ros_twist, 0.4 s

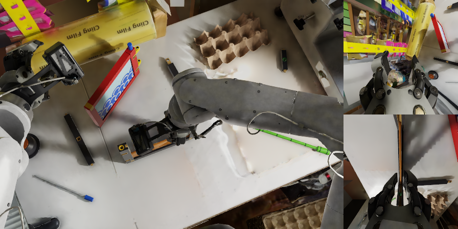R 432 -88 103, 0 25 -97, 100 -2 0, 15. L 600 114 396, 77 -39 -50, -60 -20 -77, 56. Camera 200 2 1063, 28 -12 -95, -39 -92 0

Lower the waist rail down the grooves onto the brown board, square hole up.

right_twist: {linear: {x: 0.000, y: 0.000, z: -0.003}, angular: {x: 0.00, y: 0.00, z: 0.00}}
right_gripper: {position: 0.015}
left_twist: {linear: {x: 0.000, y: 0.000, z: 0.000}, angular: {x: 0.00, y: 0.00, z: -0.02}}
left_gripper: {position: 0.040}
